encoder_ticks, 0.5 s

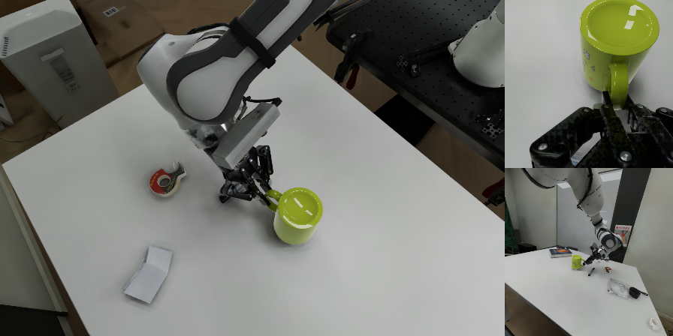R joints -16 57 -8 -78 43 102 35, 621 -97 65, -13 68 -72, 98 21 3, 18. Camera 811 75 691, -30 -34 -89, -75 66 0
1862,2697,1954,1162,2533,3207,2444,18

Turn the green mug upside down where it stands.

1870,2724,1953,1158,2542,3221,2470,0
